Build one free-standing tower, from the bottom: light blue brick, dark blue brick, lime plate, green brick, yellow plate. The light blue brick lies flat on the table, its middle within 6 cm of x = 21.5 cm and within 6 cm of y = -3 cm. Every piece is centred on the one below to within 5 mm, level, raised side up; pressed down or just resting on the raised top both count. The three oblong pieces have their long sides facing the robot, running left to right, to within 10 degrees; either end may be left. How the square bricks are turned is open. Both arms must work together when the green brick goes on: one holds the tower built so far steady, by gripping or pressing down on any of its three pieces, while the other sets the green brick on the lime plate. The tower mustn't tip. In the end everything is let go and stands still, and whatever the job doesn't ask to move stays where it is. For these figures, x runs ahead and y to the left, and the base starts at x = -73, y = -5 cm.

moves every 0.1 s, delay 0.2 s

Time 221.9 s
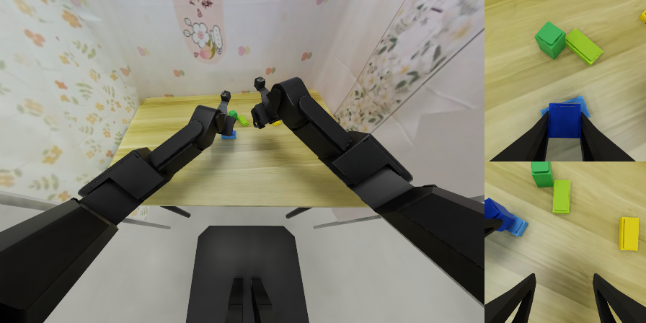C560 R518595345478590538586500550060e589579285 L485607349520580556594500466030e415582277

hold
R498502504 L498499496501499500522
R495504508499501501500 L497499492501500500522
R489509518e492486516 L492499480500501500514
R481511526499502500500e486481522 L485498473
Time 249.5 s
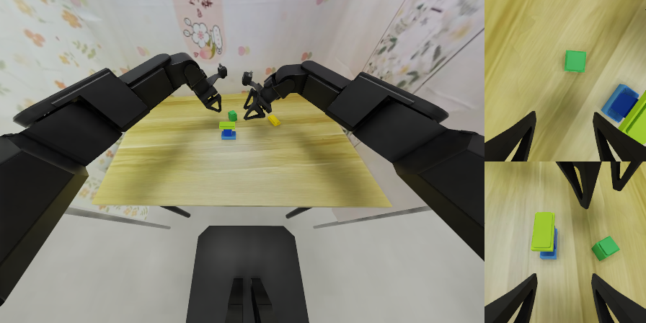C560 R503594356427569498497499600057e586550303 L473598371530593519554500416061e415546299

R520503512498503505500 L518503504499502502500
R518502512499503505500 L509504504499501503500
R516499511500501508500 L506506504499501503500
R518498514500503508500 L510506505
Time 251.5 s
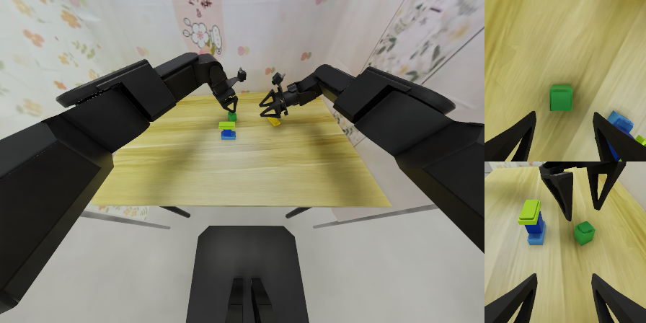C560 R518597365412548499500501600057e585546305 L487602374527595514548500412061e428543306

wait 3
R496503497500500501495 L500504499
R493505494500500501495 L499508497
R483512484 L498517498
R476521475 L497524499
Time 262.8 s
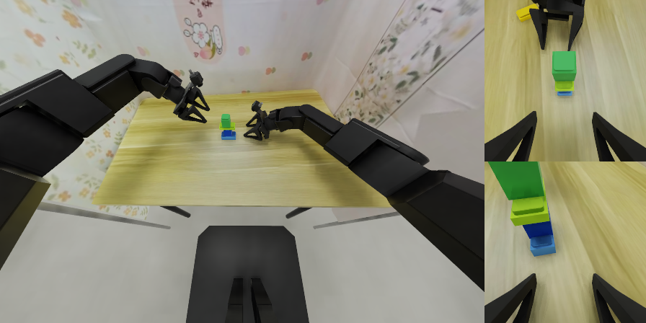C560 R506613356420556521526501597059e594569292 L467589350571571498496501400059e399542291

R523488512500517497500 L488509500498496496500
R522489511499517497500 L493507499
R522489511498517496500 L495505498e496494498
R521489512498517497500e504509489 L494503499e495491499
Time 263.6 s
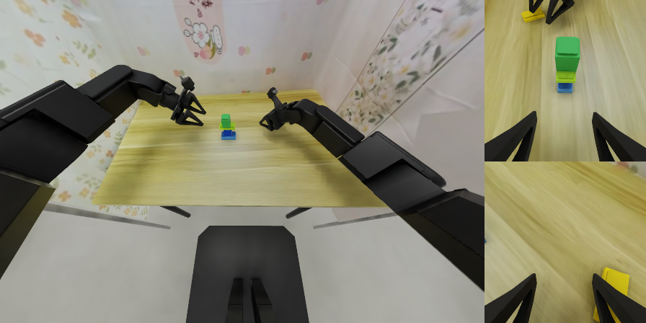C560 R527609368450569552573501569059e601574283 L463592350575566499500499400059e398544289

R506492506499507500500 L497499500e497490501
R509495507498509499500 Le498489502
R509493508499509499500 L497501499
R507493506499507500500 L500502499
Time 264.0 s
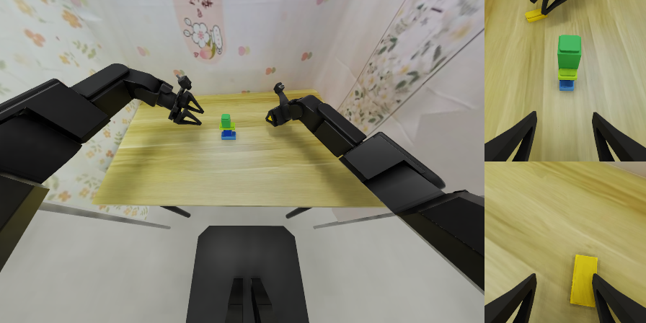C560 R533609370461573557583500556059e600576280 L461593349575567500500500400059e396544286

R504493506500505500500 L501503499
R503494505500504500500
R503494505500503500500 L500502499e500491502
R502493505 Le500490503
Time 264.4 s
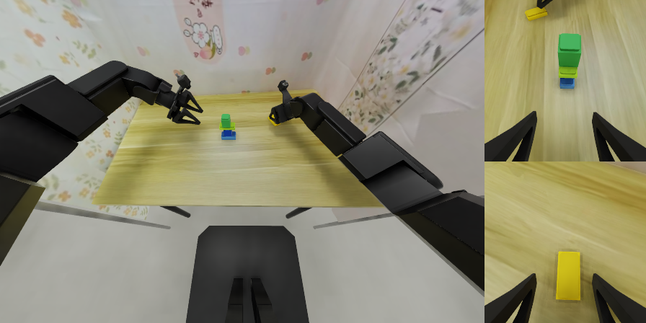C560 R537609371468575558588500548059e600576281 L461593349574567500500500400059e396543287

R503494505501502500500 L497499500
R505496504 L499497502
R505496504 L501498501
R505496504
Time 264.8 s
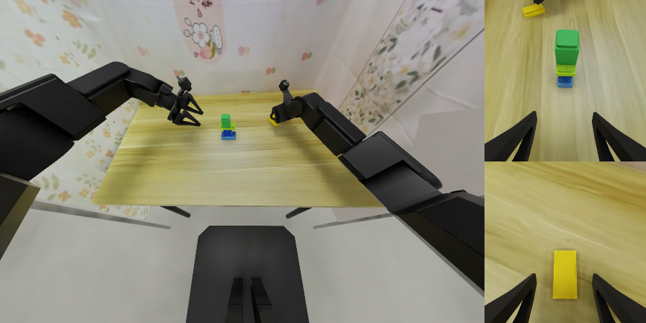C560 R538609372469575558589501546059e599576281 L461594348574567500500499400059e396541287

R504496504 L500498501
R503497503
R503497503
R503497503
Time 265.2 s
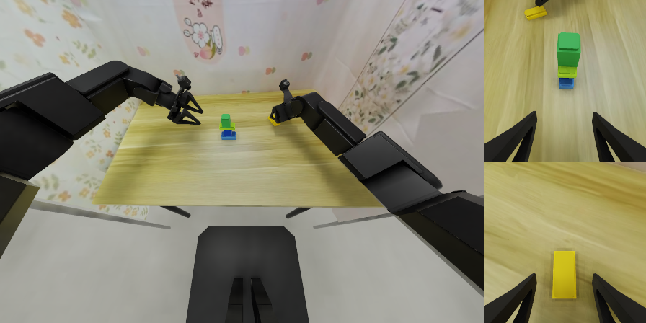C560 R538609372469575558588501547059e599576281 L461593349574567500500500400059e396541287

R503497503
R502497503
R502498502
hold
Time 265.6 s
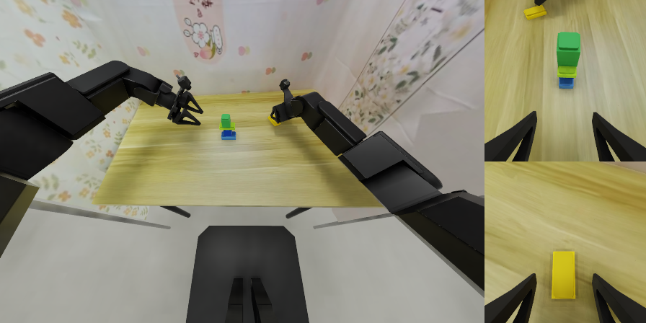C560 R538609372469575559589501546059e599576281 L461593348574567500500500400059e396541287

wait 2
R497503499
R494506497
R494512498
R494516499
R494520497
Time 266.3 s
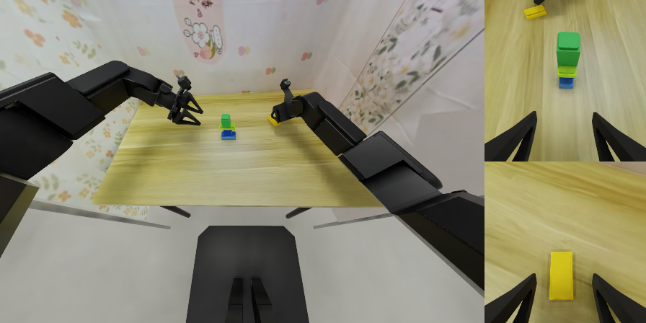C560 R539608373469574560589500545059e599577281 L461593348574567500500500400059e396541287

R495518495
R496515496
R496513498
R495514498
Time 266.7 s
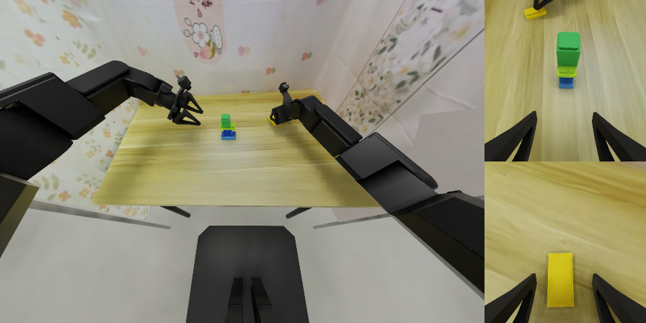C560 R539612373470574560589500545059e598577281 L461593348574567500500500400059e396541287

R496513498
R496511498499499500495
R497510498499499500495
R497509497499499500490
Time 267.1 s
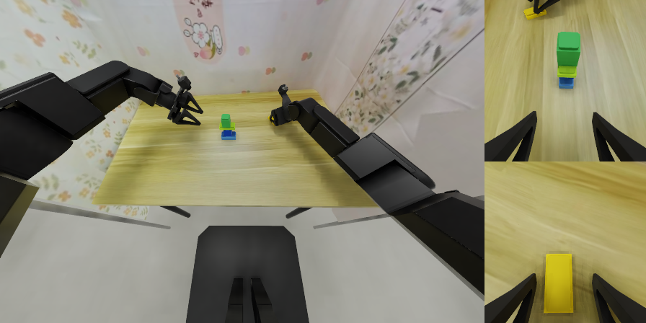C560 R538615374469574560589500545057e597578281 L461593348574567500500500400059e396541287

R496507497499499500493
R495505496
R495505496
R494505496
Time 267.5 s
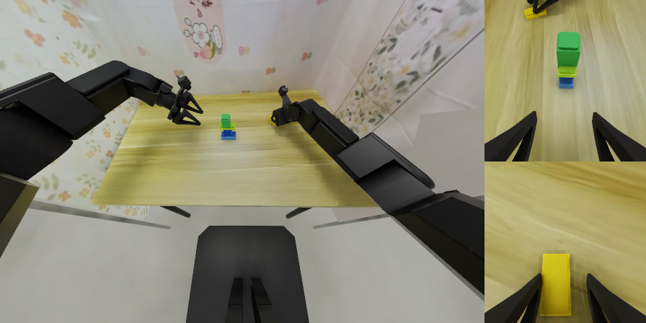C560 R539616375469574560589500545047e597578281 L461593348574567500500500400059e396541287

R494505496
R495504496
R497504496
R498504497
R498503497
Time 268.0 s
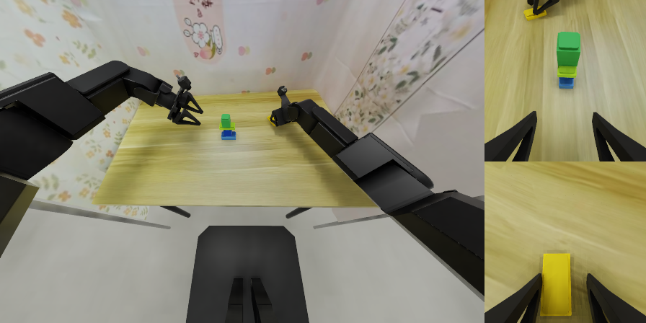C560 R538616374469574560589500546047e597578281 L461593348574567500500500400059e396541287

R499503498
R499503497
R499503498
R499503498
R500503499
R500503499
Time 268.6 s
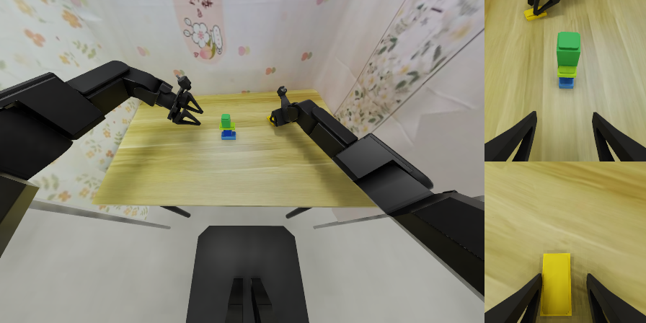C560 R537616374469574560589500546047e597578281 L461593348574567500500500400059e396541287

R500503499
R500502499
R500502499
R500502499
R500502499
R500502499
R500502499
R501502499
R498503497500500499513
R496504496500500499513
R494505495499499500508
R495500498500499501490
R496497500501499500495
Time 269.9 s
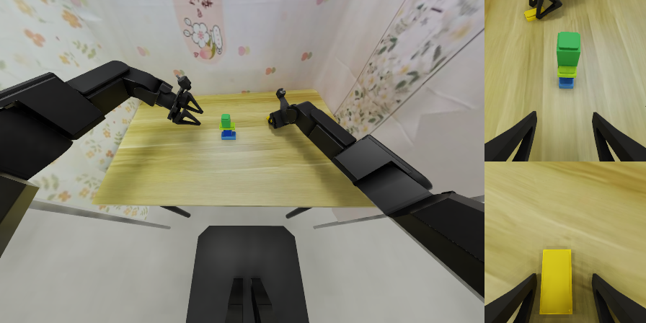C560 R537618373469574560589500546058e597579280 L461593348574567500500500400059e396541287

R498497501501500500493
R499497501
R499497501
R499497501
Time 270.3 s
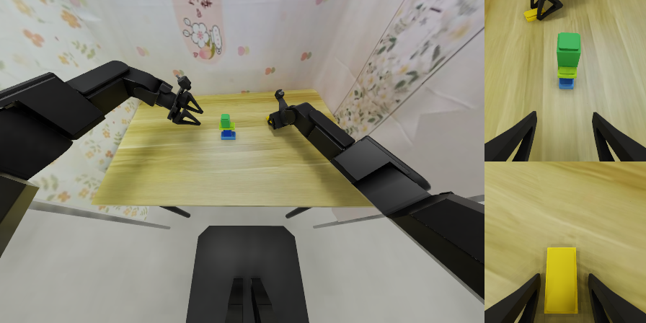C560 R536618372469574559589500546048e596579280 L461593348574567500500500400059e396541287

R499497501
R499497501
R499497501
R499497501
R499497501
R499497501
R499497501
R499497501
R499497501
R499497501501500500495
R499497501501500500495
R500497502500500500490
R501497502500500500490
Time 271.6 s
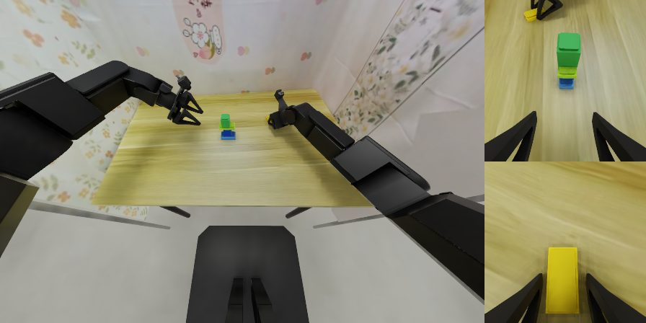C560 R535618372469574559588500547042e596579280 L461593348574567500500500400059e396541287

R502496503501500500490
R503493503501500500490
R504493503501500500490
R504493504501501500490
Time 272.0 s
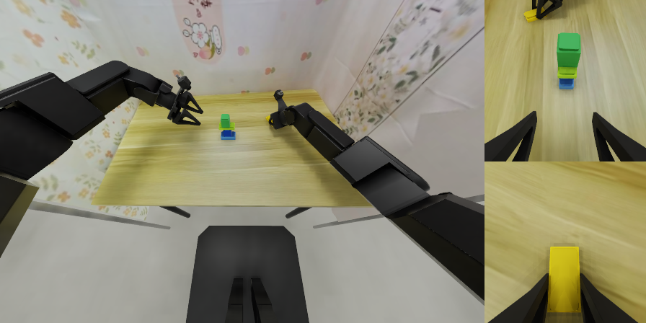C560 R535618371468575559588500547030e596579280 L461593348574567500500500400059e396541287

R505493504501501500495
R504493504501501500495
R504488504501500500495
R504483504501500501505
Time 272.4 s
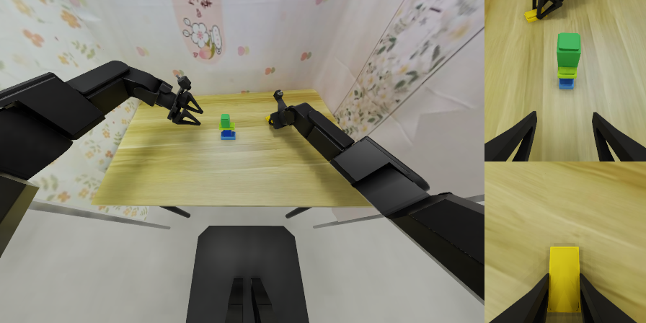C560 R535618371468575558588500547030e596579280 L461593348574567500500500400059e396541287

R498473502502496501500
R490463499503491501500
R485456497504486501500
R483452498505482501500
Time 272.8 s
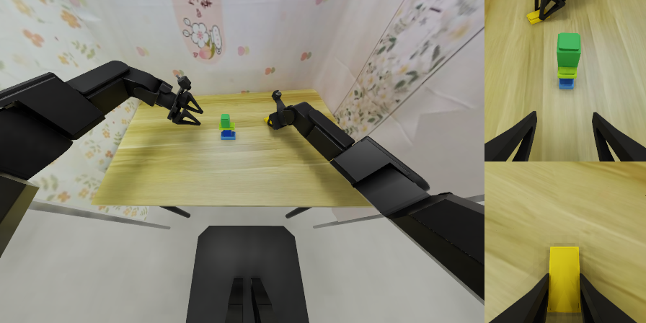C560 R531616367464577553584503554030e596578281 L461593348574567500500500400059e396541287

R482452499506482501500
R483457497505482500500
R482461495504482500500
R482461496505482501500
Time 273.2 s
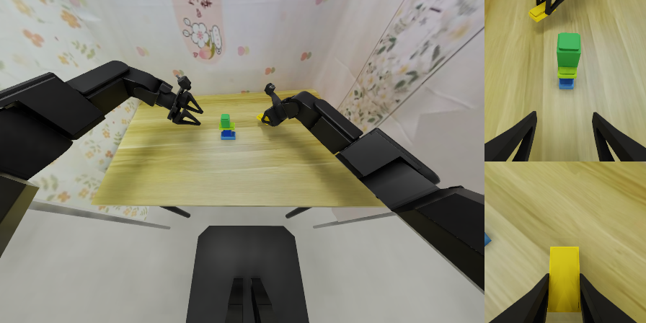C560 R521606361449576541565503575030e598574284 L461593348574567500500500400059e396541287

R481461496505482501500
R481464496504483500500
R480465496503483501500
R478466497503482501500
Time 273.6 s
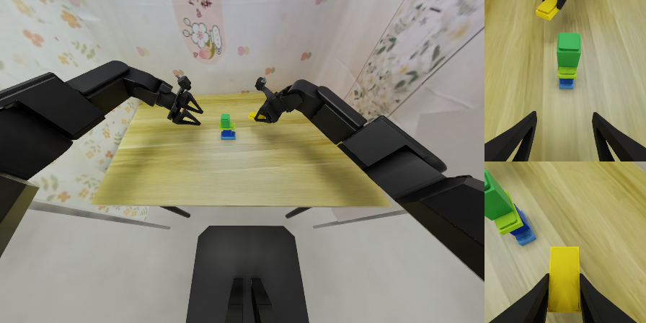C560 R513597354440575526542502591030e597568289 L461593348574567500500500400059e396541287

R477467497503483501500
R478468499503485501500e483483518
R483473501503489501500e484486515
R485477503502493502500
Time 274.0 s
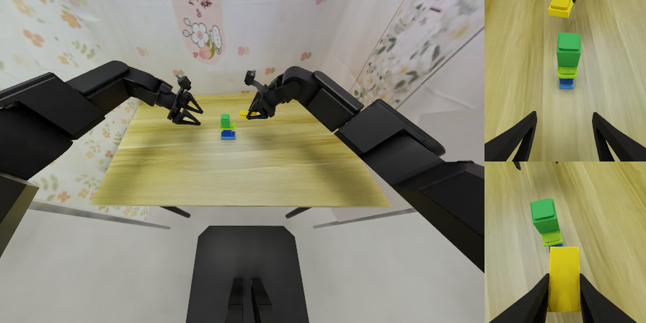C560 R503589348435575509515502599030e593562295 L461593348574567500500500400059e396541287

R491478505502494501500
R497481508502497500500
R495483508503499501500
R495485506503498501500
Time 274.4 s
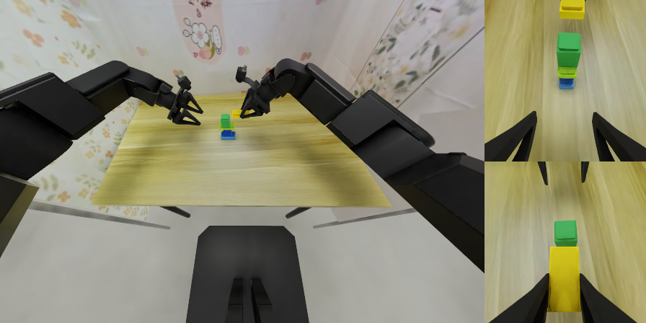C560 R498586347434575501505503600030e588560298 L461593348574567500500500400059e396541287

R493485505503498501500
R493483506502498501500
R496483507
R496485509
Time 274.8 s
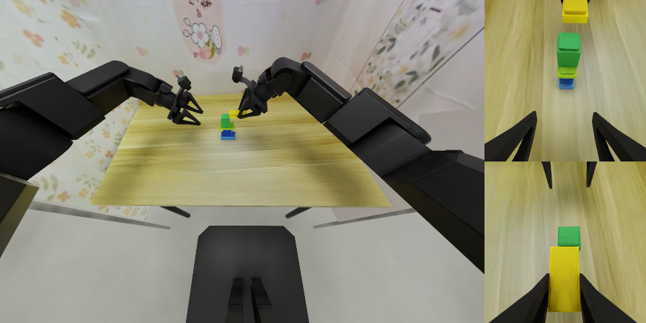C560 R496586345433575499501503600030e586560299 L461593348574567500500500400059e396541287

R495487509503501501500
R496487508
R499488508
R501488509
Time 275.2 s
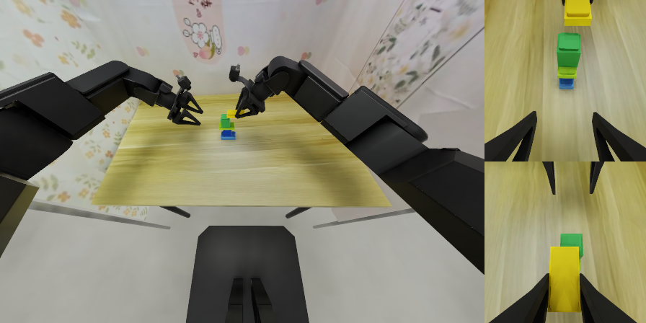C560 R494586345433574498500503600030e585559300 L461593348574567500500500400059e396541287

R502488509
R502487509
R501487509
R501489507
R501493504
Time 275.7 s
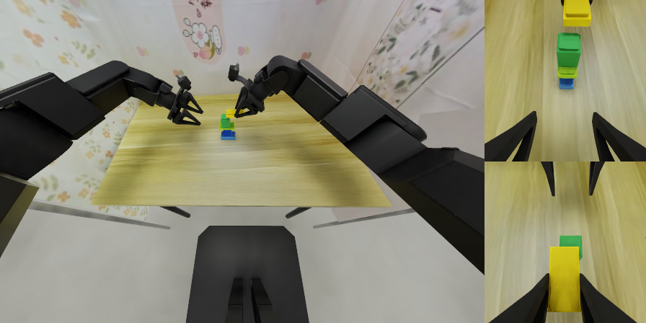C560 R494584346433574499500502600030e585559300 L461593348574567500500500400059e396541287

R501497502
R501498502
R501498501
R501498501
hold
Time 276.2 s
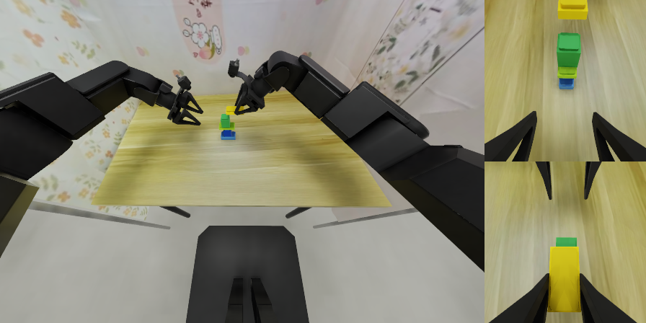C560 R494583347433574500501501600030e585558301 L461593348574567500500500400059e396541287

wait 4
R495501500
R490503500
R484505499
R480506498
R484507498
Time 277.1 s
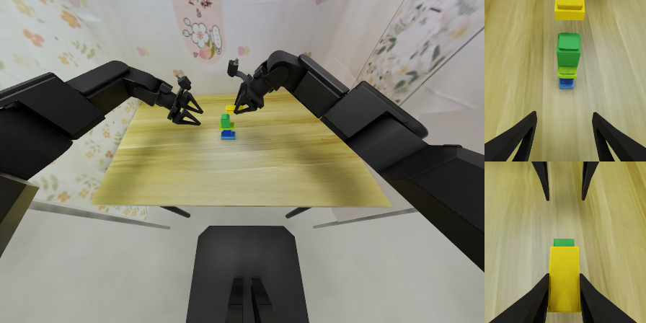C560 R492583348433574501501500600030e583558301 L461593348574567500500500400059e396541287

R489509499
R492510499
R491510498
R492509497
